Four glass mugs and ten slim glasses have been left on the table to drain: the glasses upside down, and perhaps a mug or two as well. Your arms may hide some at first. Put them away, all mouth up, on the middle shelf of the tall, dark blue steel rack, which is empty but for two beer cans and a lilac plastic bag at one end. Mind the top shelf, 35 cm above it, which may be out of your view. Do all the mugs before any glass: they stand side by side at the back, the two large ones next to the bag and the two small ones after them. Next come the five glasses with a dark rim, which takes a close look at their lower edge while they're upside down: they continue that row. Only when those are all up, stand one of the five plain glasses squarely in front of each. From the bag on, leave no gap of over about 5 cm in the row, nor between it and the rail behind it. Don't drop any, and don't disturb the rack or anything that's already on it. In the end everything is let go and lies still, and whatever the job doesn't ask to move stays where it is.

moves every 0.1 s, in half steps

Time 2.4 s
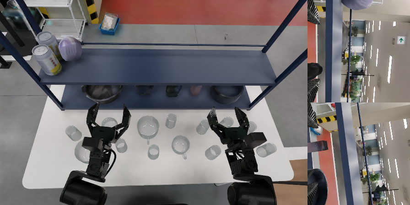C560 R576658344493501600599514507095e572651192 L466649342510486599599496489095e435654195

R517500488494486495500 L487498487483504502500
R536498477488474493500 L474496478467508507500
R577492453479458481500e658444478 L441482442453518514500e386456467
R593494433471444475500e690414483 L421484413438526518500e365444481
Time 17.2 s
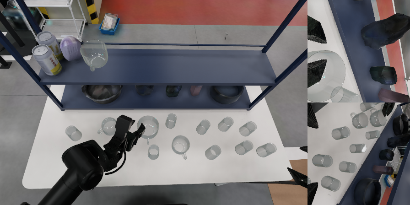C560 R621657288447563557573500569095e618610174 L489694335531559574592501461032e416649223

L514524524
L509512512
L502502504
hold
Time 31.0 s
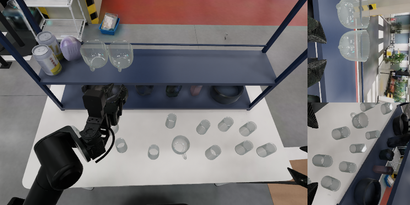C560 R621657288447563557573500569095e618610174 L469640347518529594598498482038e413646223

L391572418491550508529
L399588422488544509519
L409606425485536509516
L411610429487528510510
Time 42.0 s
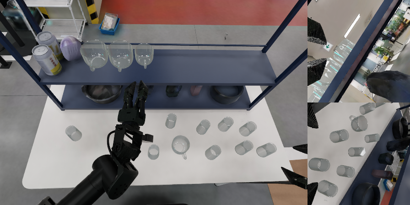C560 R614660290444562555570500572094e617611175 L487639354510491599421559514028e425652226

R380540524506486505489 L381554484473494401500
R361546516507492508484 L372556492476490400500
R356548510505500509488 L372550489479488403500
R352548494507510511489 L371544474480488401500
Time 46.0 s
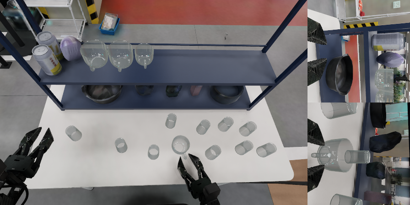C560 R541703299469528591595500532039e585638172 L405660314510526596599500489028e423639169

hold
hold
R500500500500500500461
R500500500500500500461
R500500500500500500471
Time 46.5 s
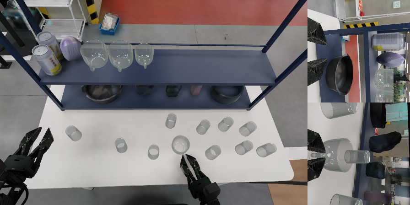C560 R541703299469528591595500532010e585638172 L405660314510526596599500489028e423639169

R500500500500500500490
R500500500500500500492
R500500500500500500492
R500500500500500500492
R500474500500504500492
R501448498500508500492
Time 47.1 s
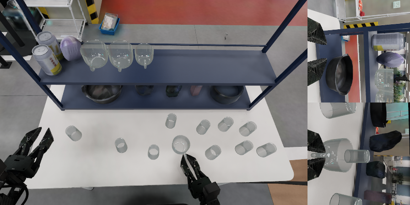C560 R541700299471529591595500531009e585637171 L405660314510526596599500489028e423639169

R497404508503510502492
R494380518505512504492e520472478
R484364543510508503492e522492502
R472370562513500503492
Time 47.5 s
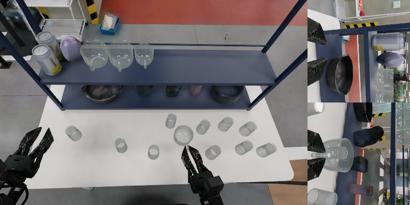C560 R539679305476526594597500524009e587635169 L405660314510526596599500489028e423639169

R471370584516498505492
R469370595518496506492
R466372600516496505492
R466370600516498505492e493556604
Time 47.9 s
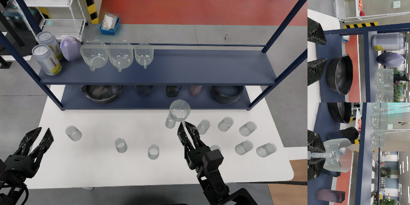C560 R533657323474518595596500526009e584644183 L405660314510526596599500489028e423639169

R458370597515504504492e477558621
R451374593509508502492
R436394572496520502492
R434412555487532500492
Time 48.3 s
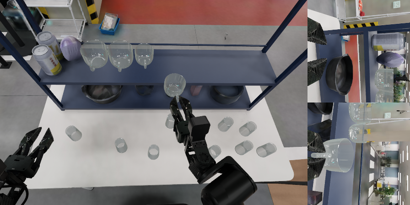C560 R525640339487522597599498513009e572654207 L405660314510526596599500489028e423639169

R434438527488526503492e385512616
R449458511489520504492e442496592
R479484504494510501492
R491484505
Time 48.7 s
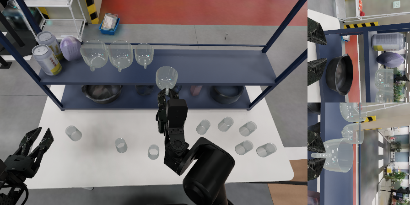C560 R517635341498529596600500502009e558655224 L405660314510526596599500489028e423639169

R502494501
R502496501
R502494501
R502494501
R502496501
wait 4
R500502523
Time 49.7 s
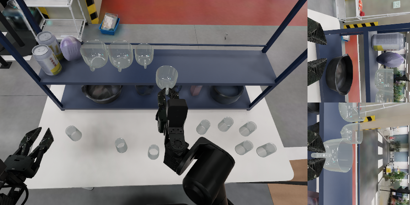C560 R517634342499528596600500501009e559655225 L405660314510526596599500489028e423639169

R500504546
R499508580e515486569
R498508604e521478590
R509508616
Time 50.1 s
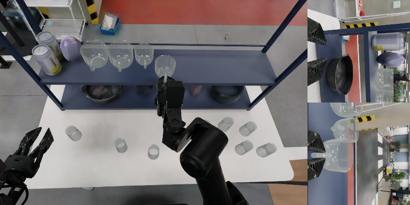C560 R516636359498528596600501502009e560652237 L405660314510526596599500489028e423639169

R504508612
R500510591
R499510573e522472560
R499516544e534478541
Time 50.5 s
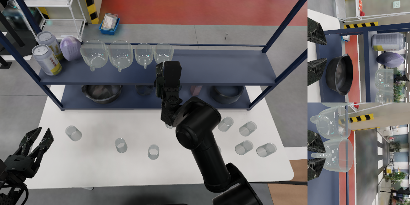C560 R516638376498528596600502501009e562647250 L405660314510526596599500489028e423639169

R507522523
R499518507
R497508500
hold
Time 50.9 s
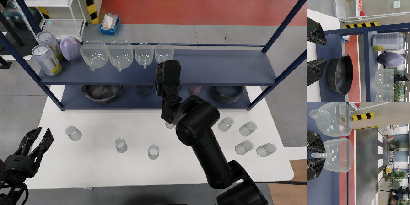C560 R517640378499528596600501501009e564646251 L405660314510526596599500489028e423639169

hold
R498502499500500500521
R498502499500500500521
R498504499500498500518
R498506499498498499508
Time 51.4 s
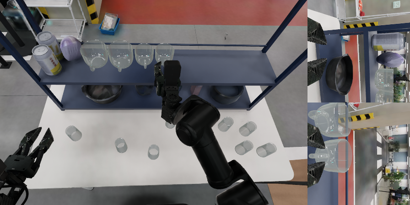C560 R516639378498527596600501502028e564646251 L405660314510526596599500489028e423639169

R501506498
hold
hold
hold
R501498473
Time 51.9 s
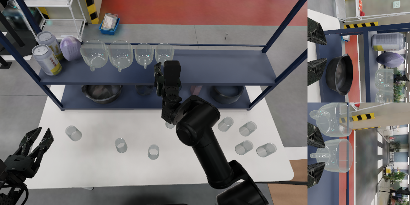C560 R516640377498528596600500502029e565647250 L405660314510526596599500489028e423639169

R502494446
R501492407
R503488378e545522442
R544510385494506501515e565516432
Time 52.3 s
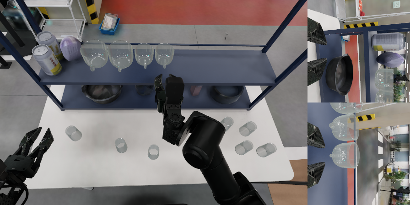C560 R518638358499529596600501500030e570650240 L405660314510526596599500489028e423639169

R589530407494514498515
R620550433491520498528
R629560448490520500521
R635560453490520500529e571490415
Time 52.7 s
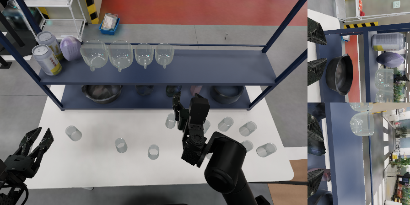C560 R541647345511534593599501488058e583652223 L405660314510526596599500489028e423639169

R630562449490518500521e566484412
R629562441490516500523
R624566432490514500515
R621566422491514498516
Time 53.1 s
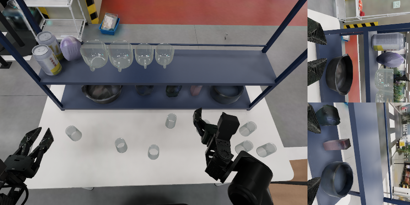C560 R567658333521539590597501477083e595646203 L405660314510526596599500489028e423639169

R615566417493512499510
R610566411493508499509
R608568404491508498505
R604566398491506498500
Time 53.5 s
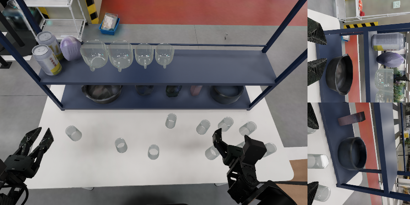C560 R588670316525542587596502471093e602633180 L405660314510526596599500489028e423639169

R600568398493504499500
R589560407494504498500e485434415
R576554418491506498500e479450436
R554538440496506499500
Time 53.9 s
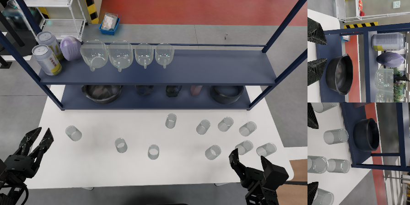C560 R603680300527545585595501469093e600621164 L405660314510526596599500489028e423639169

R537526458
R520516478
R509506492
hold
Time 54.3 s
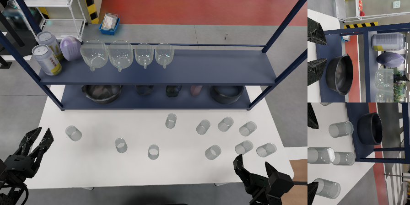C560 R607682296528545585595500468093e598619162 L405660314510526596599500489028e423639169

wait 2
R504522511508500496496
R508542522521500493500
R508570532528500494488
R512584540532502492489
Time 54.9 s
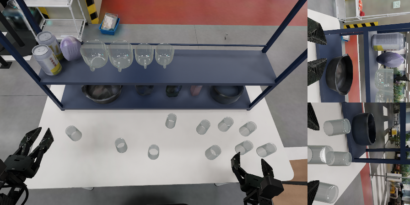C560 R609690301530528591595500469087e592629167 L405660314510526596599500489028e423639169

R514578547526502492489
R514564551519502495494
R513540545515502497500
R509530537510500497500e504532564
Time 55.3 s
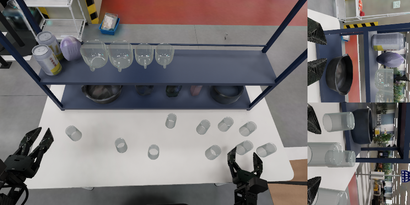C560 R612702309531514594595501468079e585643180 L405660314510526596599500489028e423639169

R506516522e515514537
R501504511
hold
hold
hold
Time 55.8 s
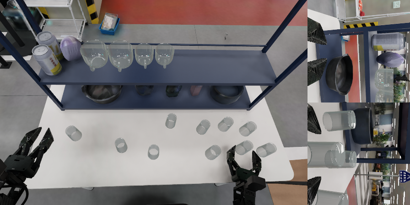C560 R612703311531513594595500469079e586645184 L405660314510526596599500489028e423639169

R499498502500500500460
R499498502500500500460
R500500500500500500460
R500502500500500500477
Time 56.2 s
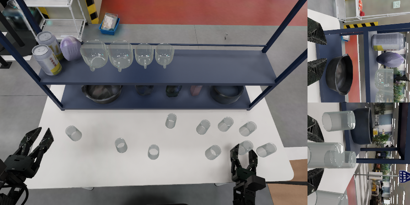C560 R612703311531513594595500469048e586644184 L405660314510526596599500489028e423639169

R500502500500500500486
R500502500500500500486
R500502500500500500486
R500474500
R500448500
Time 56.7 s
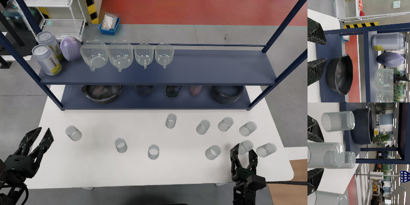C560 R612700311531514594595500468048e588643182 L405660314510526596599500489028e423639169

R502410501
R502390501
R488380519502490471490
R475380536503480444490
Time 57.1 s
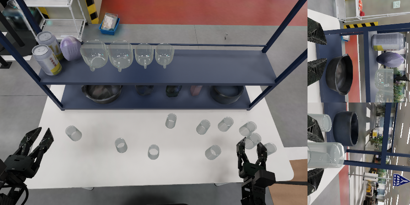C560 R610680314529509595595486473048e596635177 L405660314510526596599500489028e423639169

R466386554506478421490
R461388563508478405490
R455390568512482403490
R450388570515486403490
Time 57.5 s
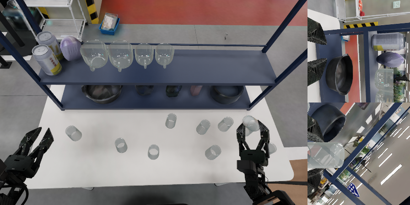C560 R602659326515490598567428482048e607631184 L405660314510526596599500489028e423639169

R439400569515490403490
R431406566513496401490
R418422563509500403490
R409430561509502403490
